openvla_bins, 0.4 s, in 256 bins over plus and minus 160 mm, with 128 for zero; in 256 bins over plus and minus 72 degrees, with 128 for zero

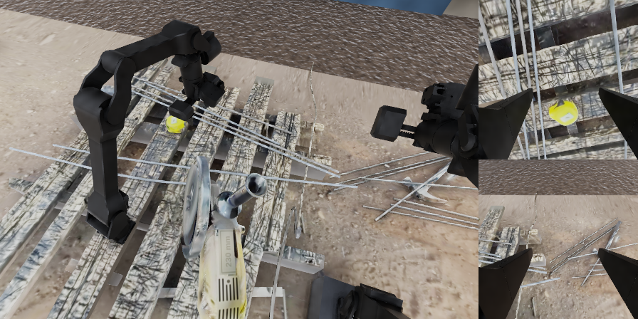R 368 -65 496, 25 -24 94, 95 26 -18, 86. L -128 -147 736, -1 56 83, -48 72 -50, 86. Camera 648, 0 -55 -83

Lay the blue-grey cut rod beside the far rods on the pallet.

done
